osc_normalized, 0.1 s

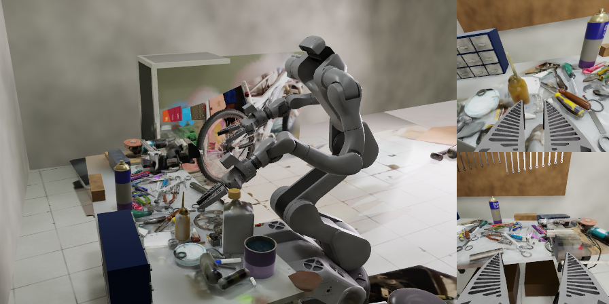R 335 -265 180, 92 -2 -38, -2 -100 0, 119. L 607 257 108, 85 5 -52, -2 -99 -13, 37. Camera 1030 1679 855, -33 -88 -34, -94 35 0

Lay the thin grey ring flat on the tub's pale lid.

[0.000, 0.000, 0.000, 0.000, 0.000, 0.000, -0.98, -0.005, -0.024, -0.005, 0.000, -0.003, -0.039, 0.40]
